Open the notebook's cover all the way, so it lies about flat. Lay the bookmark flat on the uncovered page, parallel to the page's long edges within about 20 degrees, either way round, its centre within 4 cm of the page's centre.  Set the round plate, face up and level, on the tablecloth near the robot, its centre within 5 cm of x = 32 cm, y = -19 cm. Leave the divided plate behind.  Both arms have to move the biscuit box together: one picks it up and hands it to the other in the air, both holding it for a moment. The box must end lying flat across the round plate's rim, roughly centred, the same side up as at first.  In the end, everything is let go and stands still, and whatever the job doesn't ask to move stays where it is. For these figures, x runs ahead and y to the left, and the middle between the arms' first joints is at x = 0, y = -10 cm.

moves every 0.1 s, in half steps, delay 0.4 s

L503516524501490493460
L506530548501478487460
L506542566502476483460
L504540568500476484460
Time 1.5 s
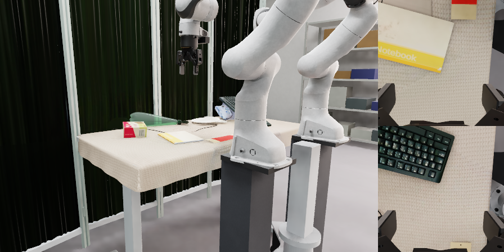C511 R597500639499600502564502423085e674417547 L499501556498600500564501424085e578416468

L507534562503474484461
L508534560502476486471
L507538562502476486481
L507538562500476484490
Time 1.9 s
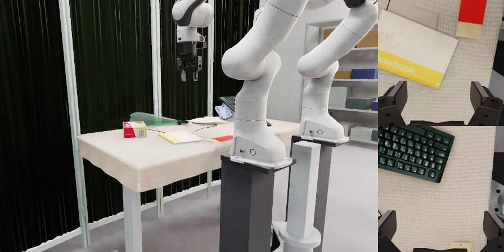C511 R597500639499600502564502423085e674417547 L500508565507600501575496434058e571412476

L506536563502476483500
L506536563503474484500
L506536563503474484500
L508538560502476486500
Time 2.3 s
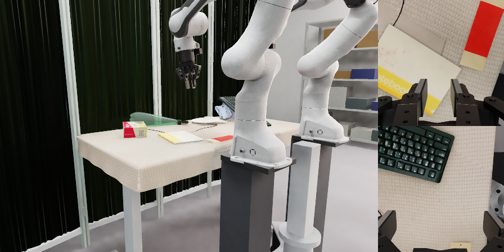C511 R597500639499600502564502423085e674417547 L502515577517598505585488449024e562409487

L507536562500476484500
L507538565502476486500
L506538563503476484500
L507538562503474484500
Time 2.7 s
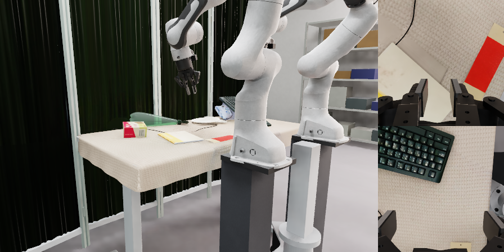C511 R597500639499600502564502423085e674417547 L503523589527596510591478465024e553409499

L507538562502474483500
L506536563502476486500
L506538563502476486500
L507538562503476484500
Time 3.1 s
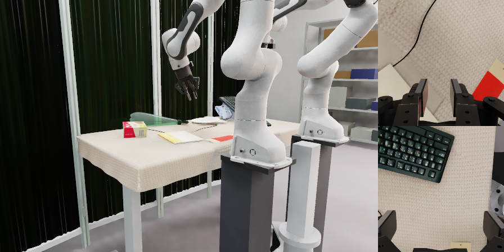C511 R597500639499600502564502423085e674417547 L505530602535592517593468482024e545411510

L507538562503476484500
L506538563503474484500
L507536565502474486500
L508538563502476486500
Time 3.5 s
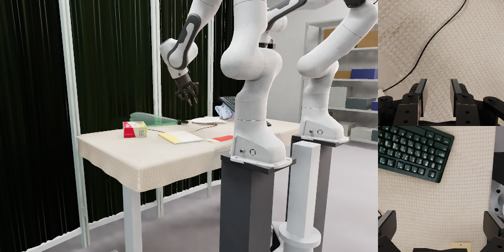C511 R597500639499600502564502423085e674417547 L506538614541587525591458499024e538414520

L506538563502476486500
L506538563503474484500
L504540562503474484500
L507538562503476484500
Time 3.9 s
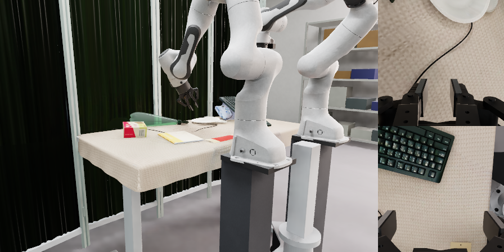C511 R597500639499600502564502423085e674417547 L508545626545582534584448514024e532420529

L507536559503476484500
L508534555503474484500
L511534545502474486500
L513530540502476486500
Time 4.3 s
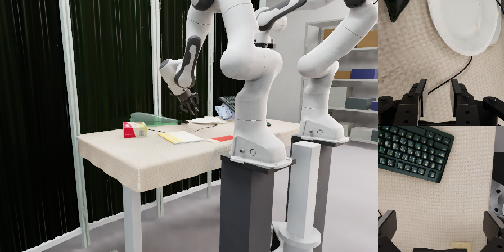C511 R597500639499600502564502423085e674417547 L509553638547576544573438528024e527427538

L506516524502486491500
L504514520502484491500
L505514518502480489500
L511518518502484491500
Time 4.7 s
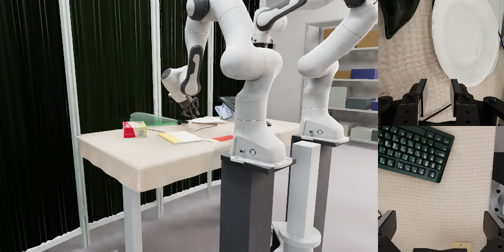C511 R597500639499600502564502423085e674417547 L511560648547570554560430540024e523433544

L510518516501488493500
L501508514501486493500
L505510512501486490500
L505510510501490493500
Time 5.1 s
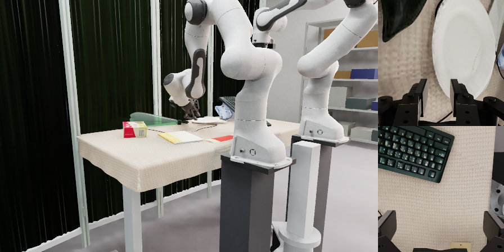C511 R597500639499600502564502423085e674417547 L513563652545566560549426546024e522436546

L504510511502488494500
L501510511502484491500
L506512511502484491500
L505510507501490496500
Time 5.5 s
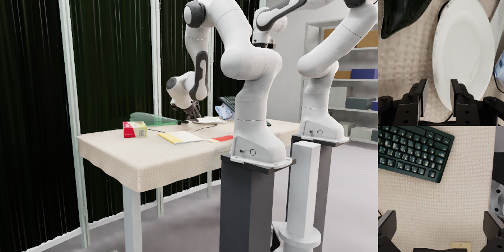C511 R597500639499600502564502423085e674417547 L514565655543564564540423550024e521438548

L499502504
hold
hold
hold
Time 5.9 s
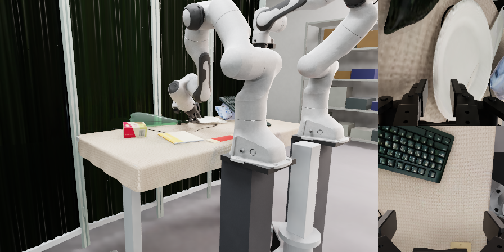C511 R597500639499600502564502423085e674417547 L515567656540561569531420552024e520440549

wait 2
L500506506
L501510508
L499512513
L498512514
L499512510
L499514504
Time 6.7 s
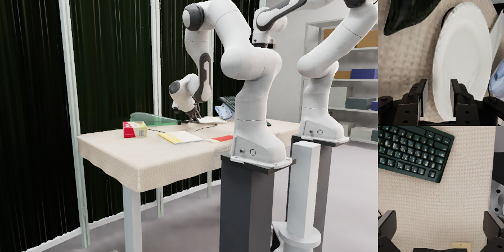C511 R597500639499600502564502423085e674417547 L515567657539560569530420552024e520441549

L500514500
L499510502
L500508503
L500508503
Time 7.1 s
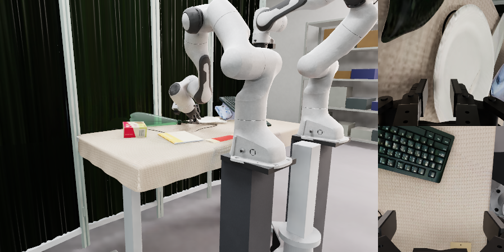C511 R597500639499600502564502423085e674417547 L515569659539560570530420552024e519443551

L499508502
L499508502
L500510503
L500500500
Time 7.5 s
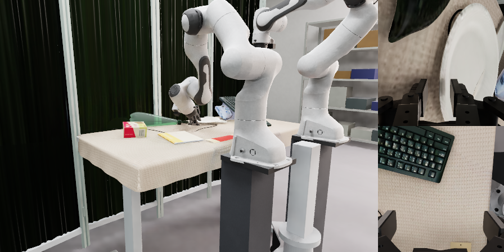C511 R597500639499600502564502423085e674417547 L515571659539560569530420552024e519444551

L500500500
hold
hold
hold
L500502500
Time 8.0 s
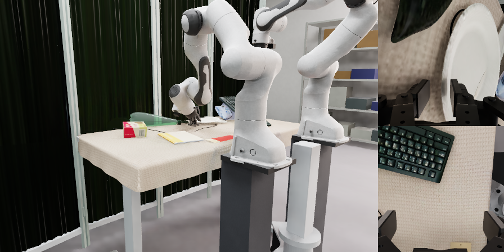C511 R597500639499600502564502423085e674417547 L515571659539560569530420552024e518444551

L500498500
L503500505
L505500510
L510500516
L510502519
L500500500
hold
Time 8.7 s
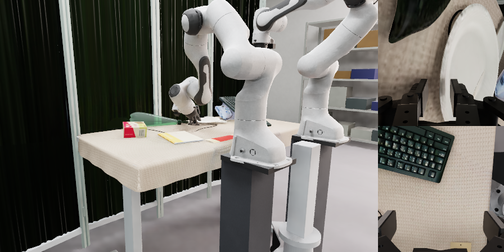C511 R597500639499600502564502423085e674417547 L515571659539560570530420552024e519444551

L498500493
hold
hold
hold
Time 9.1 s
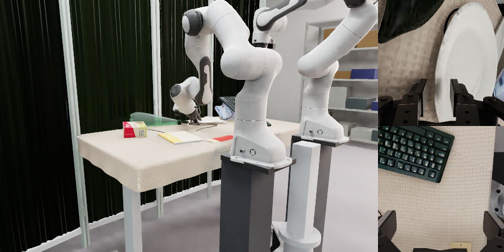C511 R597500639499600502564502423085e674417547 L516571660539560569530420552024e519445552

L498494499
L496490499
L497492500
L502494504
L506498508
L508498512
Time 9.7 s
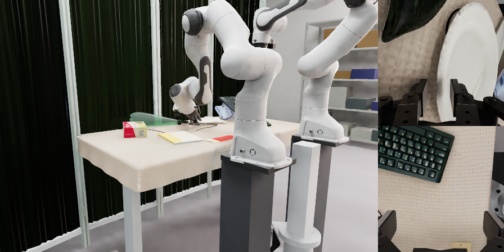C511 R597500639499600502564502423085e674417547 L516571660539560569530420553024e519444552

L505500515
L505502518
L507502517
L507500517
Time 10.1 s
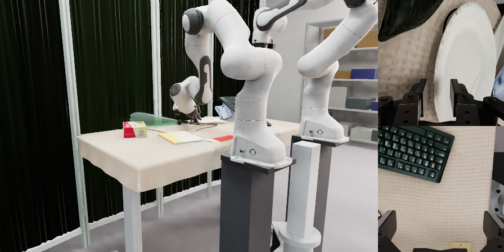C511 R597500639499600502564502423085e674417547 L516570660539560569530420552024e520444552

L504498511
L502498510
L502500510
L501500508
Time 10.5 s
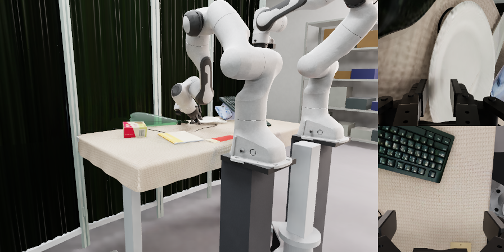C511 R597500639499600502564502423085e674417547 L518570663539560569530420552024e520445553

L500500506
hold
hold
L500500503
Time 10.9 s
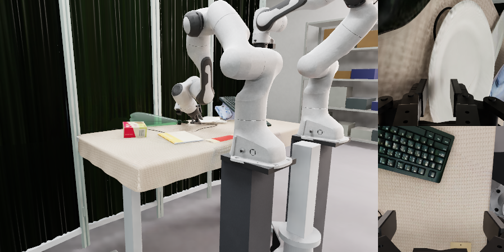C511 R597500639499600502564502423085e674417547 L518570664539560569530420552024e520445553

L500502506
L502502507
L503504505
L502502504
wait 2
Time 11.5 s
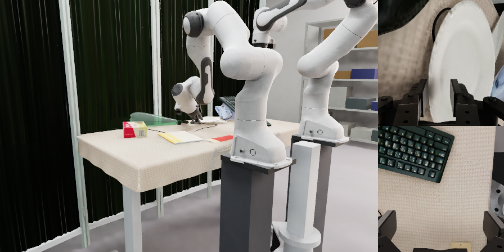C511 R597500639499600502564502423085e674417547 L518570665539560569530420552024e520446554

hold
L500500500501500498476
L500498500503500497476
L502498501507500495479
L499498502510500495489
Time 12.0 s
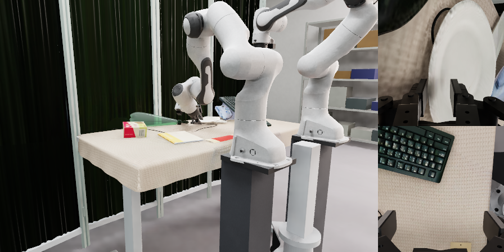C511 R597500639499600502564502423085e674417547 L518571665539560569530420552024e520446554

L500498500511500494494
L500496497512500492495
L500484497516500490495
L500476494521500489496
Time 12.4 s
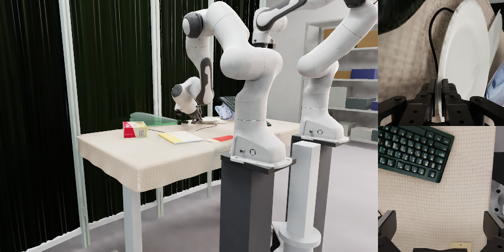C511 R597500639499600502564502423085e674417547 L519570666540558571528418550005e519447554

L495462488521500489496
L493450483519500490497
L488440474514500493497
L487440467510500495497
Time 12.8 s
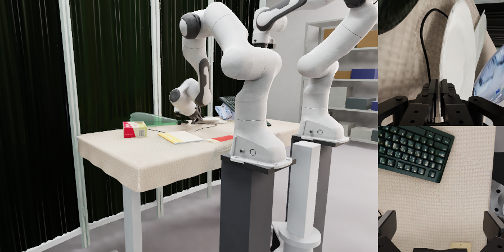C511 R597500639499600502564502423085e674417547 L519568666544548576523412542004e516447552

L491466476
L498488490
L507504501
L504502501
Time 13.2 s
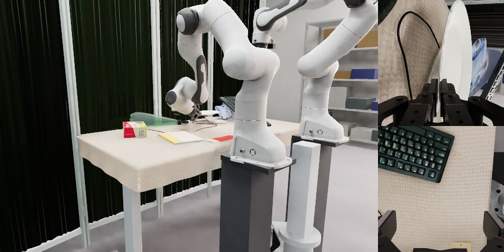C511 R597500639499600502564502423085e674417547 L516558663546536581518407531003e513444547

hold
hold
hold
hold
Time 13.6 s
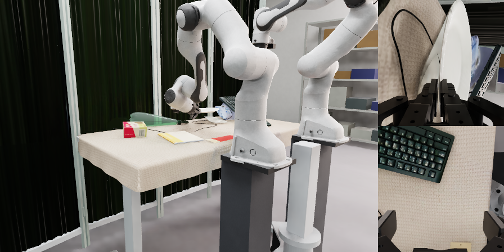C511 R597500639499600502564502423085e674417547 L516556660547534581517406530003e513441544

L517500475500504500497
L531502453500508500497
L540502434499512502497
L534500437499512502497
L535500442500512500497
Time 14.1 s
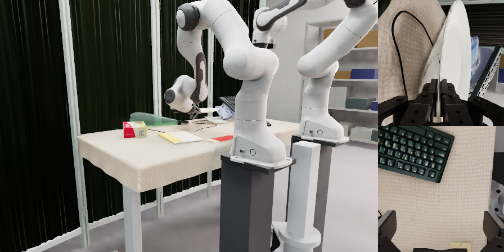C511 R597500639499600502564502423085e674417547 L516556660547534581517406530003e513440544

L537502442500512500497
L537504439497512500497
L536502438497512500497
L536500438499512502497
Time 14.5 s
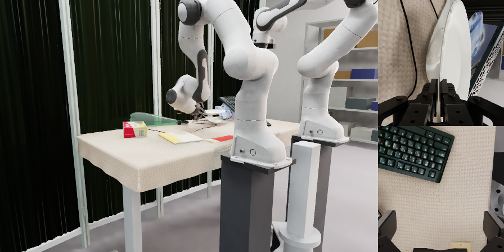C511 R597500639499600502564502423085e674417547 L523556648553535577520406529003e515436541

L534502440500510500497
L534502440500510500497
L536502441499512502497
L534502440499512502497
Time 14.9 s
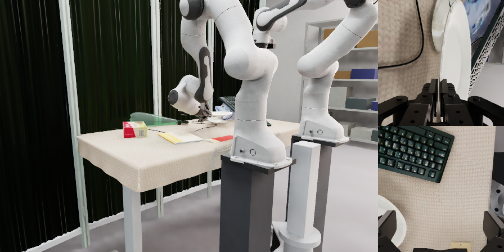C511 R597500639499600502564502423085e674417547 L531557636559537572523407528003e517432537

L536500441499512502497
L534502440500512500497
L533502441500512500497
L531502447500510500497
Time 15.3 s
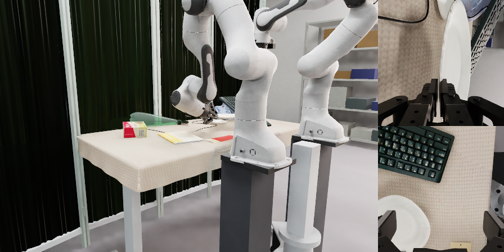C511 R597500639499600502564502423085e674417547 L539558624564538567526407527003e519428534

L528502450499510502497
L522510463496510505497
L515520474493508508497
L506518490495504506497
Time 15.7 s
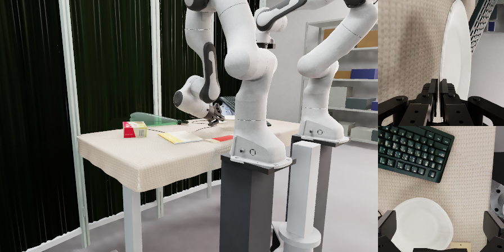C511 R597500639499600502564502423085e674417547 L546559612569538561529407525003e521426532

L504522495493500508497
L497524500492498509497
L502524501492500509497
L505518504493502508497
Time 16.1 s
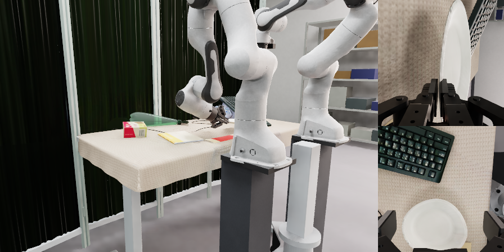C511 R597500639499600502564502423085e674417547 L550561605571542556533409526003e523424531

L497518503492500509497
L499518502492500509497
L502512501495500506497
L500514503495500506497
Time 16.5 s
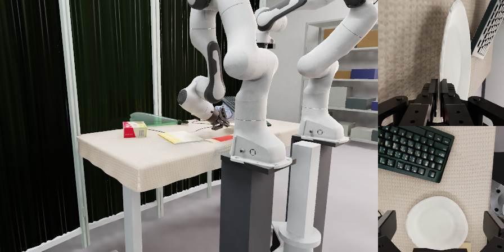C511 R597500639499600502564502423085e674417547 L551565605569549554538413530003e524425532

L498518499493500508497
L500518500495500506497
L500512500
L500508500
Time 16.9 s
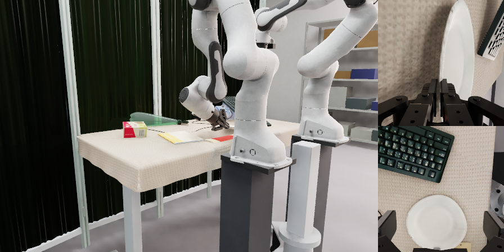C511 R597500639499600502564502423085e674417547 L550568605566554552542416533004e525425533

L500506500
L500506500
L498506499
L500506500
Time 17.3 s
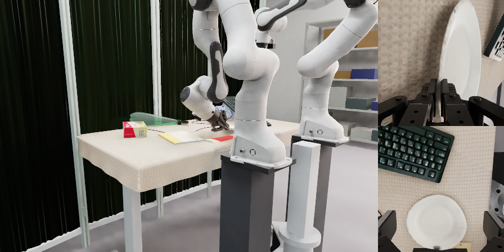C511 R597500639499600502564502423085e674417547 L550569605565556551544417535004e526425534

hold
hold
hold
hold
R471508493502494504460 L500498500499500502518
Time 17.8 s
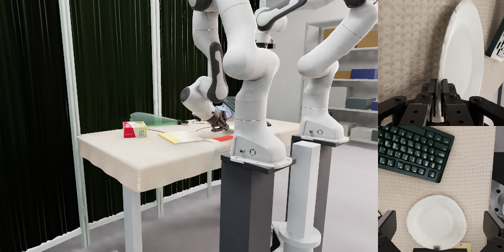C511 R597500639499600502564502423085e674417547 L550570605565557551545418535005e525425534

R444516488501486508460 L500498500497500503518
R425524485499484510460 L497496497496498505516
R428524488499484510460 L494488498497498503507
R431518490502484510460 L481488486
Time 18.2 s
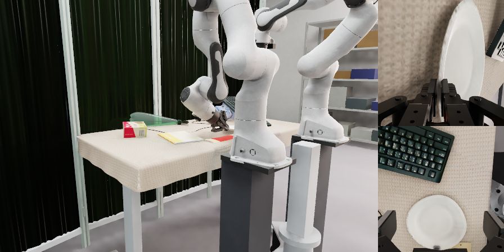C511 R596500639499600502564503423084e673417547 L550570605565557551545418535005e526425534

R431518485502484510460 L476486479
R431520485499484510460 L463474470501500498500
R431520487499484510466 L458460466504500495500
R430518489501484511475 L453450478
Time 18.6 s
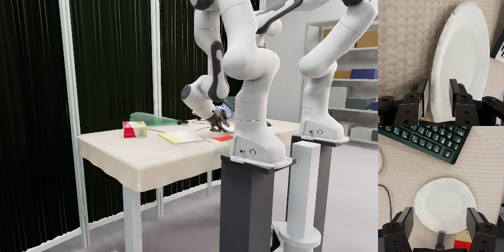C511 R583505636492600502572508431049e671414553 L549570605563560550547420538022e527424533

R430520486501484511485 L451448492504502498500
R430522486499484510494 L447456496506502500500
R431520487501484508500 L444466488
R428518488501484511500 L437480474504500498500
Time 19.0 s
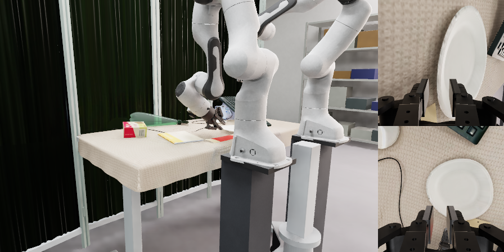C511 R569509633484599501579513440011e667412560 L542565600563559551546419537022e528421528

R430518486501484511500 L435486474
R431522487499484510499 L436490473506500500500
R430520489501484508499 L437492474
R430518486499484510499 L439492473506500500500
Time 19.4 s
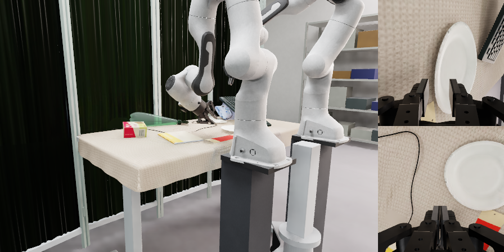C511 R555513630477597500585520450002e660409567 L531557598563558552546418534022e529418522

R430518486501484511499 L437492474
R431520487501484511499 L437490474506502500500
R430522489501486511499 L437492474
R430520486499484510499 L437492474506500500500
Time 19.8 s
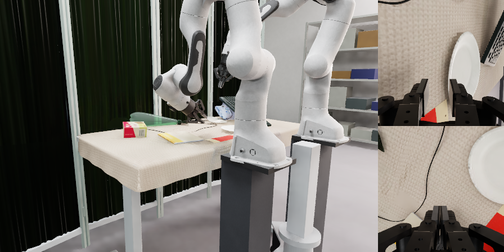C511 R541517627471596497588526461002e651408574 L517556593562556554547418532022e525418519

R430518486499484510499 L439492473
R428518488499484510499 L439490473506500500500
R430520489501484511499 L436490473
R430522486501484511499 L436492473504502498500
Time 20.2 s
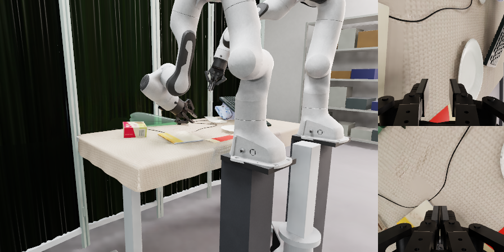C511 R527521624464593494590533471002e640409579 L504554588562555556547417529022e520420517

R430520486501484511499 L439492473504502498500
R430520486499484510499 L437492474507502498500
R428518488499484510499 L437490471
R428520488501484511499 L437492471504500498500
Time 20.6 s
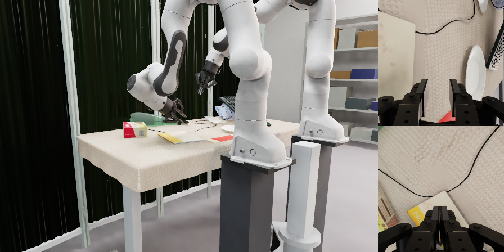C511 R513525621459590490590539482002e629412583 L491553583561554558548416527022e515422516

R428520488501484511499 L437490474506500500500
R430520486499484510499 L440490474
R430520486499484510499 L437492471504502498500
R430518486501484511499 L436492473504502498500
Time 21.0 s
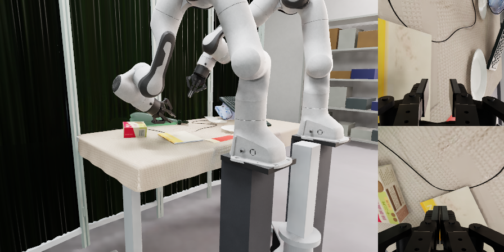C511 R499529618454587485589546493002e618416587 L478552578562552559547415524022e509425514

R431520487501484511499 L435492477506500500500
R428520488499486510499 L435494483
R428520488499484510499 L434494487503502500500
R430520486501484511499 L432496496504502498500
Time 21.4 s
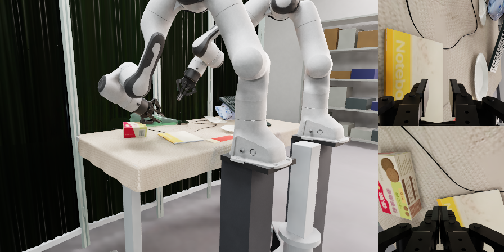C511 R485533615450584480585552504002e607422591 L465551573561550561548415522022e503430513

R430518486501484511499 L431500503
R430520486499484510499 L434502509506500500500
R428522485499484510499 L436502515
R437526484499484510499 L442502521506500500500
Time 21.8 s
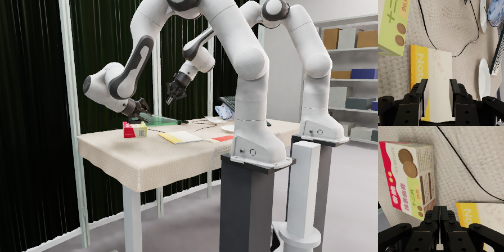C511 R471537612446580474580558514002e598430595 L451550570561549563548415519022e496436512

R443528480501484511499 L446504522
R455530479499484510499 L453504520504500498500
R462528480499484510499 L456500517504500498500
R480518490500490506499 L474496509
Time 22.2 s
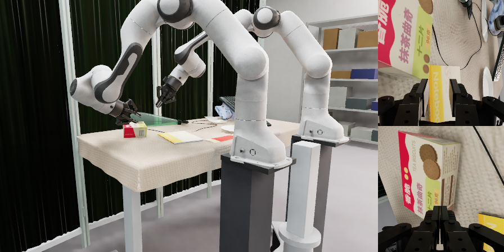C511 R457541608444577468574563523002e590440599 L438552573561547564549414517022e489445512

R484514491500490506499 L479498506504500498500
R484514488502488507499 L481498507
R482516487499490507499 L478498507
R487518494499492507499 L480498504503500500500
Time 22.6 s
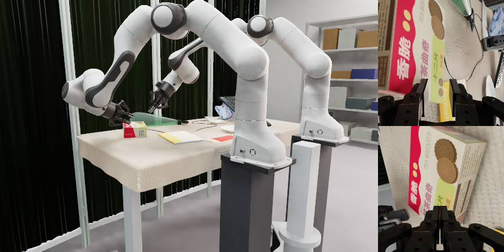C511 R449547604443573462567568531002e584450601 L429553578561545565549414515022e484454513

R488508492499492507499 L485496502
R488508492500492506499 L486496501504500498500
R491508495500494503499 L490496502
R491508495500492506499 L490496502503500500500
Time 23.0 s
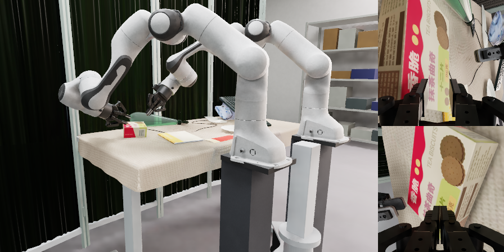C511 R446551602443571459561570536002e582454603 L425554580561544566549414513022e482459513

R490508494499490507499 L487496502
R490512494499490507499 L485496502503500500500
R493508496499492504499 L489498501
R496500499 L497496497
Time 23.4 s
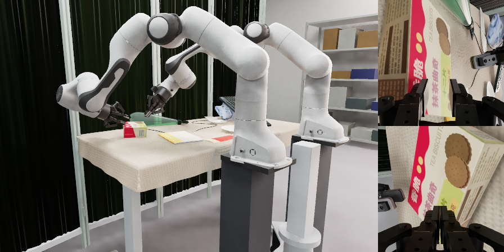C511 R445552600443569456557572539002e581458604 L423555581561543567548413511022e480462513

L500494494
L501492496
L501494496
L501494496
